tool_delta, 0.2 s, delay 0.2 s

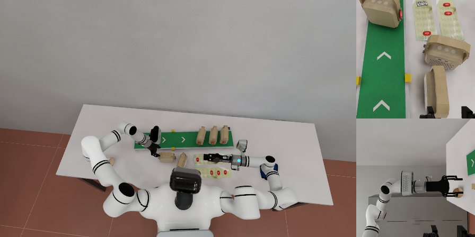R 130 1090 369, -99 7 13, 7 100 -1, 35. L -149 1231 459, 37 93 -1, -3 0 -100, 46. Camera 1398, -2 87 49, 100 2 0

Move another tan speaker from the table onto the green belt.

R500500500500500500501 L520502533499511499501
